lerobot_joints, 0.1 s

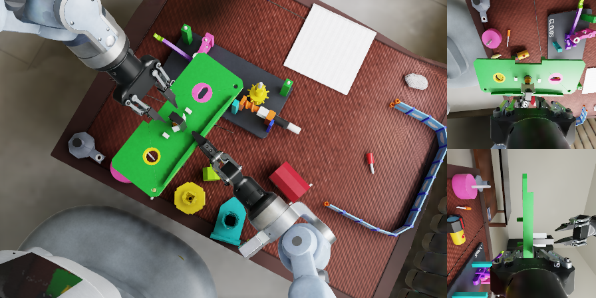R joints -52 37 -16 93 -64 33 34, 390 -47 187, 34 94 -1, 0 1 100, 19. L joints -65 -59 110 -105 106 -12 -38, 396 8 269, -10 -49 -86, 98 -18 -1, 32. Camera 266 -169 1118, 13 7 -99, 45 -89 0
{"right_j1.pos": -52.1, "right_j2.pos": 36.8, "right_j3.pos": -15.8, "right_j4.pos": 93.2, "right_j5.pos": -64.1, "right_j6.pos": 33.3, "right_j7.pos": 33.9, "right_grip.pos": 18, "left_j1.pos": -65.0, "left_j2.pos": -58.5, "left_j3.pos": 110.1, "left_j4.pos": -105.1, "left_j5.pos": 105.6, "left_j6.pos": -12.2, "left_j7.pos": -37.9, "left_grip.pos": 31}

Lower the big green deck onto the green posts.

{"right_j1.pos": -52.1, "right_j2.pos": 36.8, "right_j3.pos": -15.8, "right_j4.pos": 93.2, "right_j5.pos": -64.1, "right_j6.pos": 33.3, "right_j7.pos": 33.9, "right_grip.pos": 0, "left_j1.pos": -63.6, "left_j2.pos": -59.3, "left_j3.pos": 109.9, "left_j4.pos": -105.0, "left_j5.pos": 105.7, "left_j6.pos": -11.9, "left_j7.pos": -36.3, "left_grip.pos": 32}
